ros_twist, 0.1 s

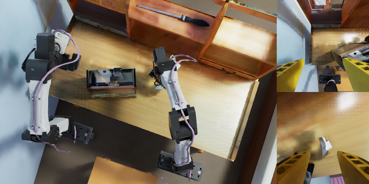R 350 -71 68, 3 -1 -100, -36 -93 0, 63. L 271 324 326, 49 1 -87, 0 -100 -1, 94. Camera 12 -63 1507, 17 5 -98, 31 -95 0

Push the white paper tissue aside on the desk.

right_twist: {linear: {x: -0.006, y: -0.001, z: -0.022}, angular: {x: 0.02, y: 0.03, z: -0.05}}
right_gripper: {position: 0.064}
left_twist: {linear: {x: 0.000, y: 0.000, z: 0.000}, angular: {x: 0.00, y: 0.00, z: 0.00}}
left_gripper: {position: 0.094}
